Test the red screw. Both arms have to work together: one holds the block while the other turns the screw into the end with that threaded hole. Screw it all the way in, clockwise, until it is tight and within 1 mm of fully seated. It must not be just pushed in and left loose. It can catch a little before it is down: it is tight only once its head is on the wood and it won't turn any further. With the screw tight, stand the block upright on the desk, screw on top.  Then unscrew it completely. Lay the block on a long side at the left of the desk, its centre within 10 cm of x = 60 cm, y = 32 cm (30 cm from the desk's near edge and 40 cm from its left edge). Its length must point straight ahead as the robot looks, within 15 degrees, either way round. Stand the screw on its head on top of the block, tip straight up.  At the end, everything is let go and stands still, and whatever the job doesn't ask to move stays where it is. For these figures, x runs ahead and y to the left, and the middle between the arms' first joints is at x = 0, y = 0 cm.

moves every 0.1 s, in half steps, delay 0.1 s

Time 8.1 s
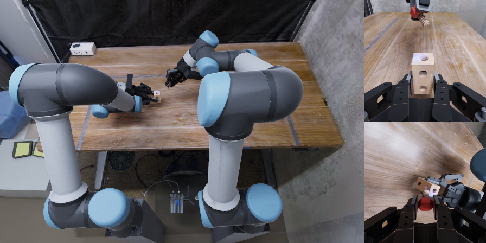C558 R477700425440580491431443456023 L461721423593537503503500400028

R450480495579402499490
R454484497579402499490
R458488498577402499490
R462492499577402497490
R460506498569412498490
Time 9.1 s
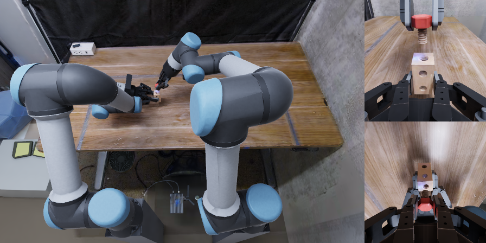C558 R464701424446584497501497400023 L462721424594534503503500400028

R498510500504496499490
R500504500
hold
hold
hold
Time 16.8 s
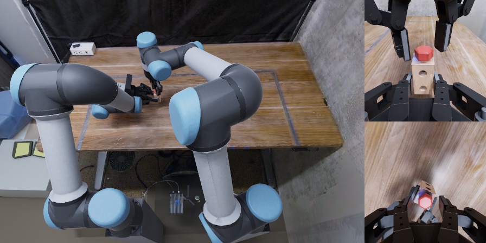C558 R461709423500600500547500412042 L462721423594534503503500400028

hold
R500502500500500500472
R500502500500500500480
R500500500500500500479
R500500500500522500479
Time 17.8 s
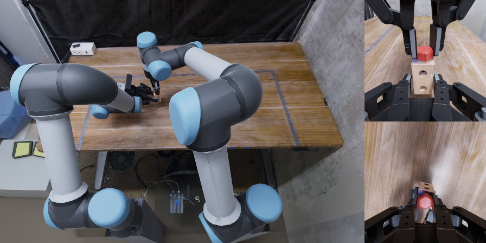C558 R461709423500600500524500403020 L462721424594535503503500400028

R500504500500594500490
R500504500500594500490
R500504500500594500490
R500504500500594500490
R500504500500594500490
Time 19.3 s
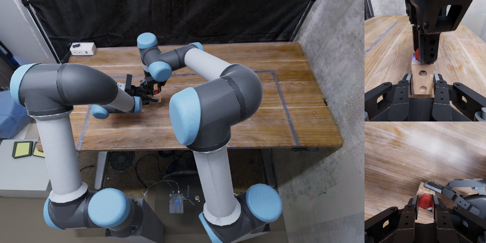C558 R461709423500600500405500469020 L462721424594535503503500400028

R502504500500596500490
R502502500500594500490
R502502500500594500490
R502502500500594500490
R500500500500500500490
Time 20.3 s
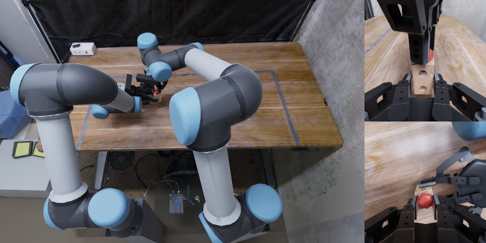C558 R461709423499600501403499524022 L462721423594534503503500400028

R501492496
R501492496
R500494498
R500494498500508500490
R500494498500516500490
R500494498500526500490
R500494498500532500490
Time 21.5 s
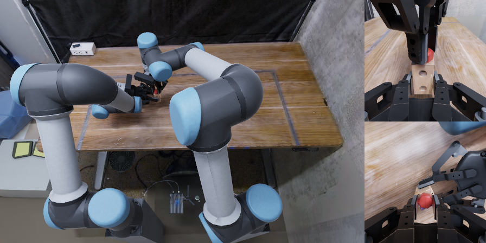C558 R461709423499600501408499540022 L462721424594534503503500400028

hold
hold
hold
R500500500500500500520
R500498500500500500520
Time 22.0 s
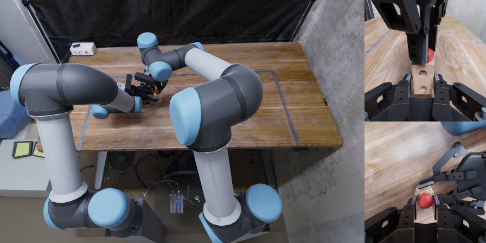C558 R461709423499600500407499538022 L462721424594534503503500400028

R500504500500500500520 L498508500
R500510500500500500520 L498514500
R500522500500526500514 L498526500
R500534500500550500500 L498538500
R500544500500574500500 L500546500
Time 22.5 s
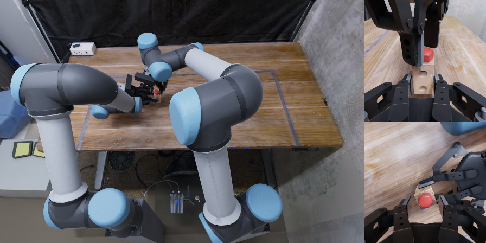C558 R461710423499600501408499540042 L462722423594534503503500400028

R500548500500590500500 L500550500
R500546500500598500500 L500546500
R500542500500602500500 L500542500
R500532500500578500500 L500530500
R500522500500554500500 L500520500
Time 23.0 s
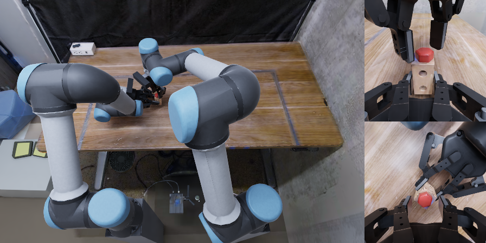C558 R461716423499600501435499576042 L462728423594534503503500400028

R500514500500530500500 L500514500
R500510498500516500500 L500508500
R498508498500508500500 L500506500
R498506498
R498504500
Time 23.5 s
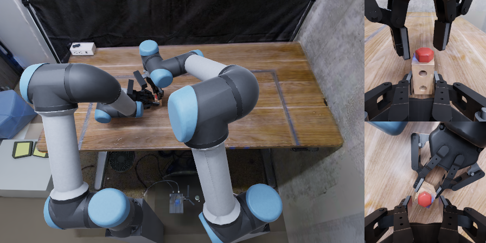C558 R462718423499600501450499587042 L462730423594534503503500400028

hold
hold
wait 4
R500500500
R500502500 L500500500
R500504500
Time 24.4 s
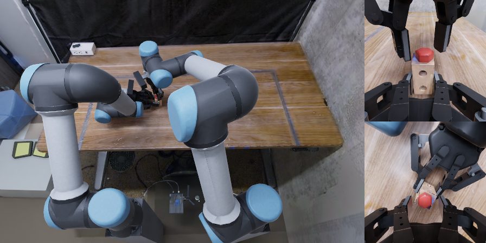C558 R461718423500600501450499587042 L462730423594534503503500400028

R500506498
R500506498 L500502500
R500508498
R500508498 L500504500
R500510498 L500506500
R500510498 L500508500
R501510496 L500510500
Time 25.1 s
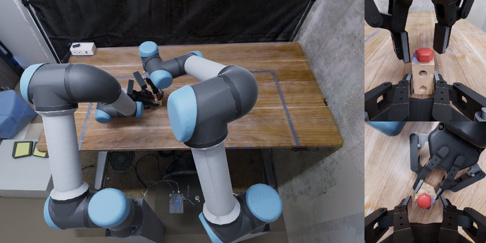C558 R461719423499600501450499587042 L462730423594534503503500400028

R500500500 L500500500
R500500500
hold
hold
L500500500500500500521
L500500500502500500521
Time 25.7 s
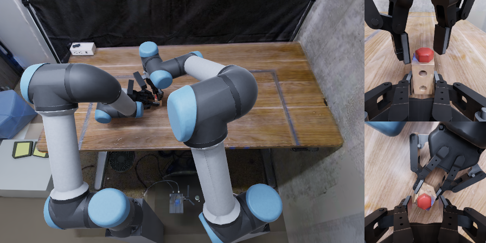C558 R461719423499600501450499587042 L462730424594534503503500400028

L500500500502500500521
L500500500502500500521
L500500500500500500521
L500500500500500500506
hold
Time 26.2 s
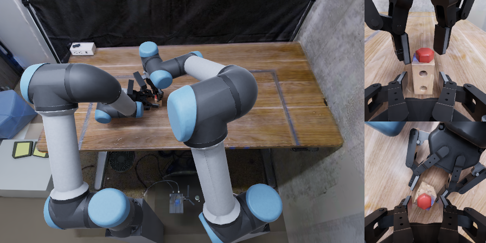C558 R461719423500600501450499587042 L462730424594534503503501400049

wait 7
R500500498500504500500
R503500496498506500500
R503500496498506500500
R503500496
R500500498498504500460 L500498500500500500460
R500500500498504500460 L500498500500500500460
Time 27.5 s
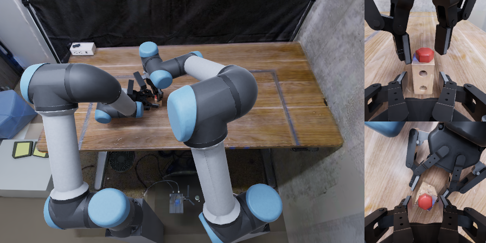C558 R461719423500600500452500588042 L462730424594534503503500400049

R500498500500502500460 L500498500500500500460
hold
R500500500500500500472 L500498500500500500460
R500500500500500500479 L500498500500500500472
R500500500500470500479 L500498500500500500472
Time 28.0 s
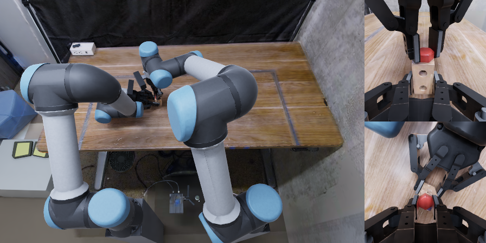C558 R461719423500600500454500589021 L462730424594534503503500400028

R500500500500438500479 L500500500500500500472
R500500500500400500490
R500500500500372500490
R500500500500348500490
R500500500500330500490
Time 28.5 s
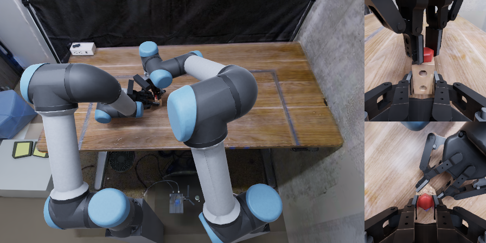C558 R461719423500600500426500567021 L462730423594535503503500400028

R500498500500322500490
R500498500500318500490
R500496500500314500490
R500494500500310500490
R500494500500314500490
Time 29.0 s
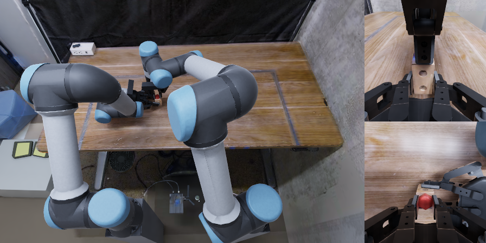C558 R461719423500600500401500487021 L462730423594534503503500400028

R500494500500320500490
R500486500500350500490
R500480498500380500490
R500470498502420500490
R500462498502452500490
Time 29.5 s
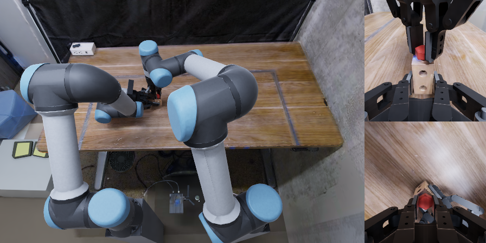C558 R461718423500600500441500419021 L462730424594534503503500400028

R500458500502474500490
R500456500500488500490
R500464500
R500474500
R500482500
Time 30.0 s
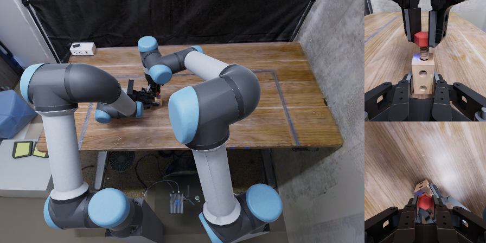C558 R461713423500600500454500411021 L462730424594534503503500400028

R500488500
R500490500
R500492500
R500492502
R498494502
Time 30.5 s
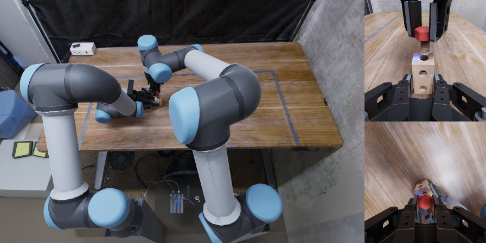C558 R461712422500600499454500411021 L462730424594534503503500400028

hold
hold
hold
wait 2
R506490499510502514490 L480484501506502503490
R514478500520502529490 L459468502511502508490
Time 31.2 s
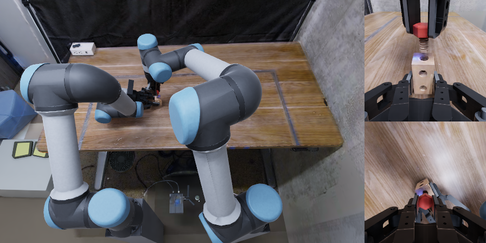C558 R461711423500600500454500411021 L462730423594535503503500400028

R520462501533504551490 L441460504535510525490
R526452502543506567490 L430454506555516542490
R526446502551508580490 L424458509573524557490
R524444499554508587490 L420462511581530566490
R521448497556508591490 L417468512584538573490
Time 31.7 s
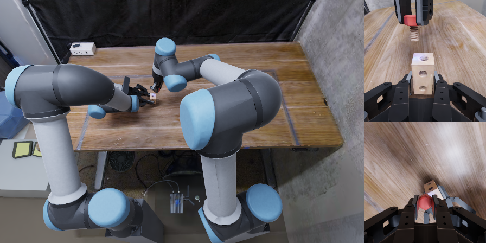C558 R463705424473595517452502413021 L454726424588547506496519402028

R515452494557506593490 L415472514584542577490
R507458491557506593490 L413478514580548578490
R502464488557504593490 L415482514577552580490
R494474485555504595490 L415488514571558583490
R488484482555502595490 L417492516567562584490
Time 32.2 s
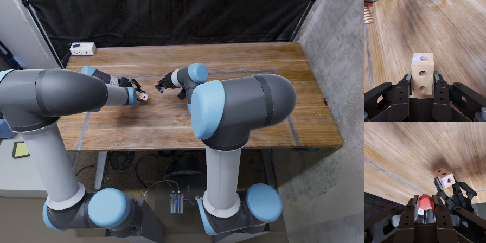C558 R465698425435563544446504416021 L441723426566574515461550422028

R486494482545502581490 L421496517560564586490
R487500480538500570490 L423500517556568587490
R491506480527500550490 L429506516550570588490
R494510483517498533490 L431510516545572591490
R498510488510498518490 L437516515539572593490
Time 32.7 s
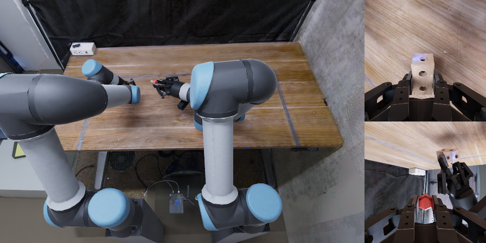C558 R463696424419524554444501417020 L429724429534591524419541458028

R499510492503500508490 L443520514533572594490
R501508496 L452532511524558574490
R502506498 L458542510516542555490
R502506500 L471542508509526534490
R502504500 L481542505505516519490
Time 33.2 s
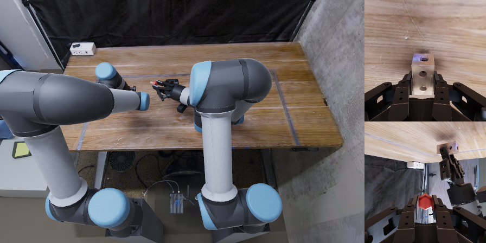C558 R462696422418517555445500417021 L421728431504594533400506493028

L490530503503508510490
L496520499501504504490
L498512498502502502519
L500506498500502502519
L500500498500502500519
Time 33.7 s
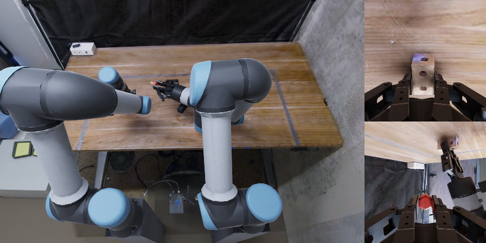C558 R463697422418517555444500417021 L419732431500594534400500498028

L500494498500500500519
L504468499500500500519
L506442501500500500505
L516408502492492489500
L523382505481482477500
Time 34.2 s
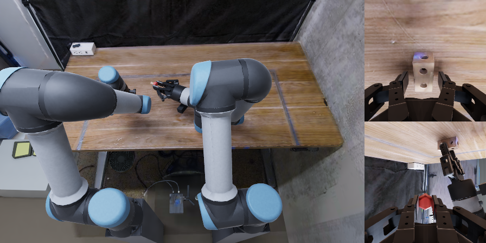C558 R463697422418518555444500417021 L419731431499594534400500498047

L537378507465470461500
L546380507453460449500
L553390508440452441500
L560400507434446438500
L566412506426444441500
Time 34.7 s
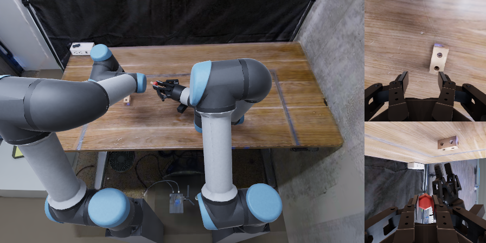C558 R463697422418518555444500417021 L425714432515598516403518481047

L570422506421444444500
L574436505417444448500
L576444503414446451500
L577454499410448455487
L575460497407450458487
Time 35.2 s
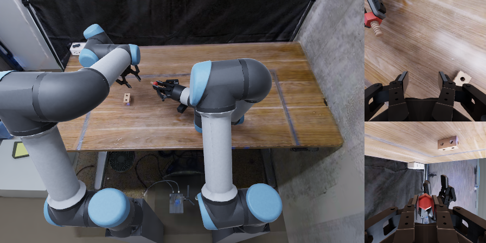C558 R463697422418518555444500417021 L436704433542589485421528445047

L572466492404454462487
L568470490402458466490
L558476488421468474494
L548482489440476481500
L531488492463486489500
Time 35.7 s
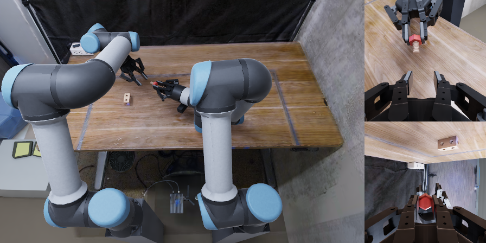C558 R463697422418518555444500417021 L447699431564565459440509420034

L519492495479492495500
L510496497488496496500
L506496499494498499500
L504498501
hold
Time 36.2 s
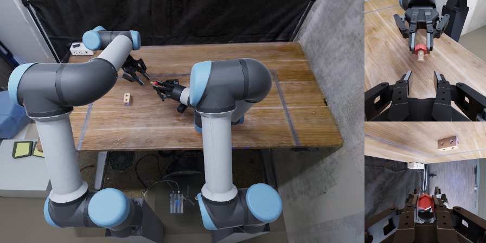C558 R463697422418518555444500417021 L450698430568558454444500417034

hold
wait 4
L507500497
L513500494
L524500487
L533500483
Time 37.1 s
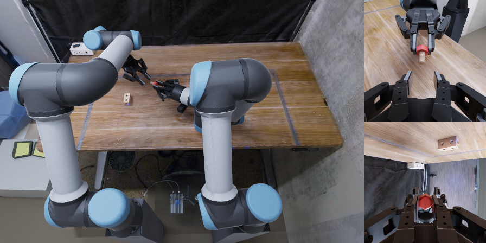C558 R463697422418518555444500417021 L451698430568557454444500417034

L537496479
L540494475
L535492479
L529492480
L518492486
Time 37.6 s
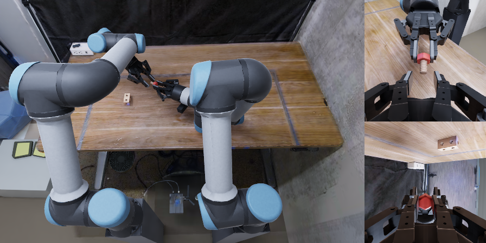C558 R463697422418518555444500417021 L456699428568557454444499417034

L512494490
L505494495502500500466
L503494496502500498466
L500494498502500498466
L500494498
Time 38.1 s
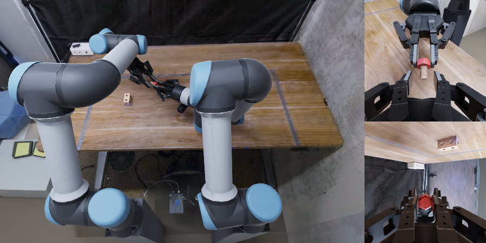C558 R463697422418518555444500417021 L458698426568557454444500417030

L500494498502500500475
L500494498502500500488
L500496498500500500489
L500496498500500500489
hold
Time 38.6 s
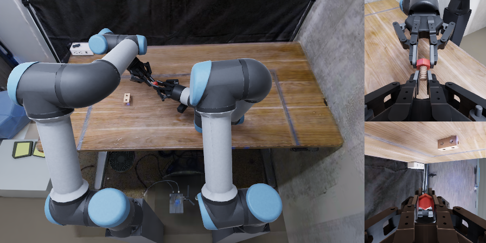C558 R463697422418517555444500417021 L458698426568557454444500417011

hold
R500502500500500500522
R500502500500500500522
R502502498500500500522
R505502497500500500522
R529496482500500500514 L478502509503500507490
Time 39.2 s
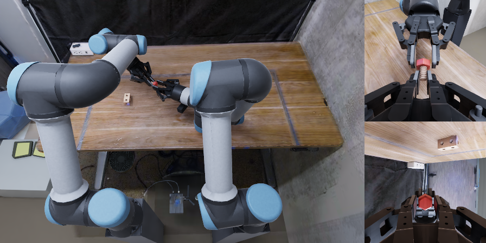C558 R463697422418517555445500417035 L458698426568557455444501417011

R555490468 L459506520508500511490
R598478452 L438512525523500534490
R632466438 L423516529536500556490
R660454438 L415518528548500574490
R679446439 L409518525556498585490
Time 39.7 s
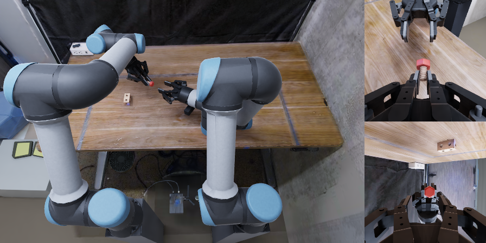C558 R473695417418518554445500417042 L452699428560568459443500417011

R652452453 L408518523560498589490
R622460465 L406518519563498592490
R578472477 L407520515563498592490
R546482487 L409522511565498592490
R525490492 L412526507565498592490
